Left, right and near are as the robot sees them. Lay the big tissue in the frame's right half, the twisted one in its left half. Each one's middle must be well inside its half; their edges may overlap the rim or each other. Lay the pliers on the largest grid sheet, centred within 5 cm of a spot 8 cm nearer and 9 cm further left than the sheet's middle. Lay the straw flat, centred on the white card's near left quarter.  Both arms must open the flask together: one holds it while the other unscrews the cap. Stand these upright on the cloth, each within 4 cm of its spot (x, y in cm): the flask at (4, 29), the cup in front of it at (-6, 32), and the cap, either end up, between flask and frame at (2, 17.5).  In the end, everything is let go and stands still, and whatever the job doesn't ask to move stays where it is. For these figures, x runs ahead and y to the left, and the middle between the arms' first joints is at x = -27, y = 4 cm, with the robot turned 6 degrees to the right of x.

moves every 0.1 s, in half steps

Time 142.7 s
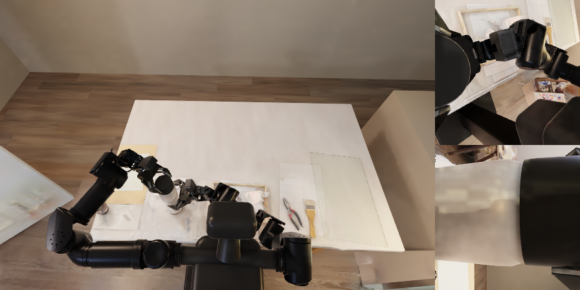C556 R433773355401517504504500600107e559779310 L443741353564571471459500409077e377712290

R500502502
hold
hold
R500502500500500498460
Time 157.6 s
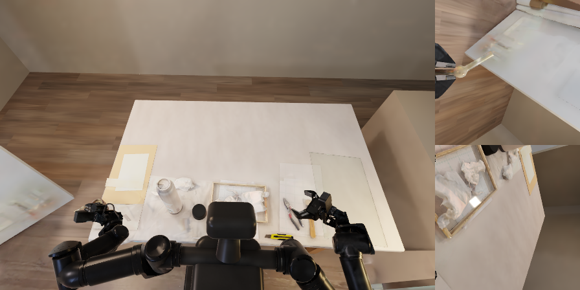C556 R588765348432542559566500575107e617744231 L332790346418543538518455588009e378716266

L479454480
L468438469
L466434469
L470434470496506504492
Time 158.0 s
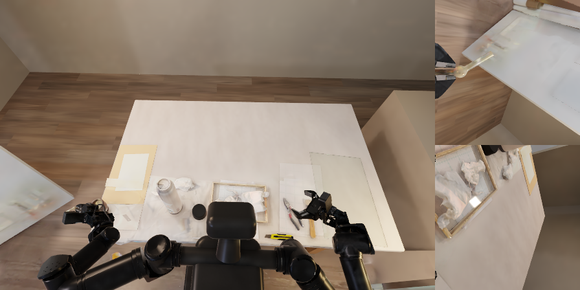C556 R588765348432542559566500575107e617744231 L327779341419543539519456588009e381711254

L476440470489512507492
L494466473474530518492
L510492481464544525492
L518514475454550526492e520444479
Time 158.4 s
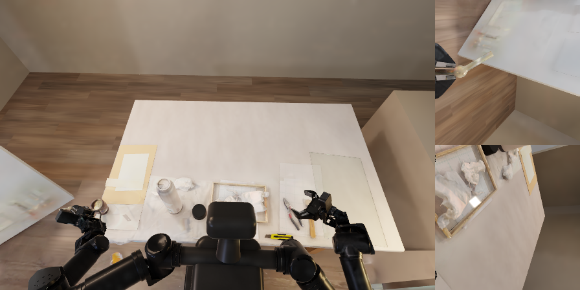C556 R588765348432542559566500575107e617744231 L327774338425541551546478586009e386701247

L520516474449556530492e519442485
L518514471449556530492
L518516473447556532492
L518516475447556532492
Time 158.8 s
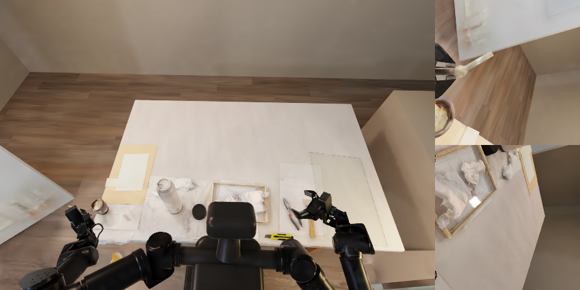C556 R588765348432542559566500575107e617744231 L333778335441547565579520558009e389689247

L520518476449556530492
L520520479449556532492e509462517
L522524482449556532492e506468521
L523526488451558530492
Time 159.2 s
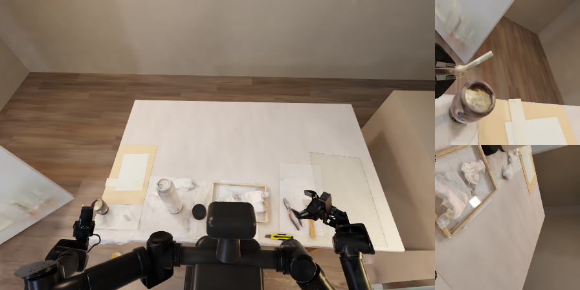C556 R588765348432542559566500575107e617744231 L339783332458560568585552507009e389682252

L523530488449558530492
L529542494449558530492
L532550501451558530492
L536556503449558530492e484500549
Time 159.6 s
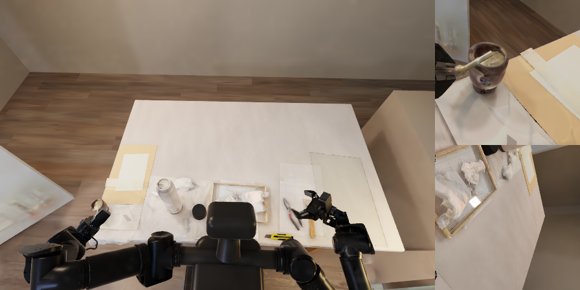C556 R588765348432542559566500575107e617744231 L345792330470576558562561452009e388678262

L540560505449560530492e484506549
L539558513456554527492
L535562511458550523492
L527562512473534514492
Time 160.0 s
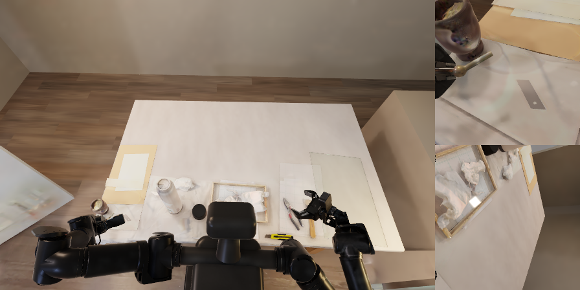C556 R588765348432542559566500575107e617744231 L352804332474586543526549417009e384681272

L517562513483520509492
L507556509492508505492e479552510
L503548510e482550501
L499526508
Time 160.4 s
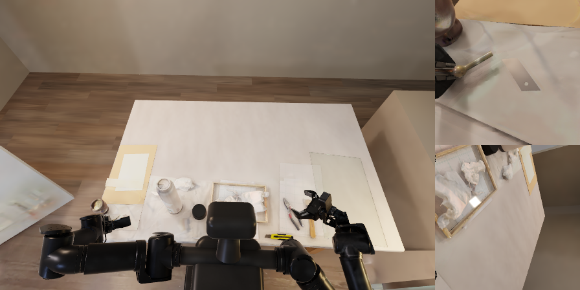C556 R588765348432542559566500575107e617744231 L353814334473588540519545413009e380689275

L500506504
hold
hold
hold
L498500500500500500514
